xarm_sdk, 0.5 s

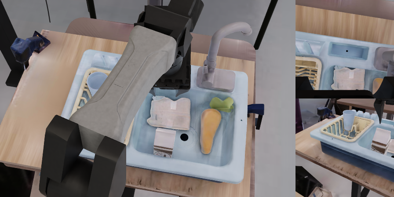R 426 -100 121, 36 4 -93, 15 -99 2, 43. Camera 8 -143 786, 51 10 -85, 19 -98 0
arm.set_servo_cartesian([425.8, -99.7, 120.5, 179.0, -21.0, 8.9])
arm.set_gripper_position(489)

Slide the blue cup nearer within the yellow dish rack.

arm.set_servo_cartesian([404.5, -12.5, 161.3, 180.6, -24.5, 6.5])
arm.set_gripper_position(683)
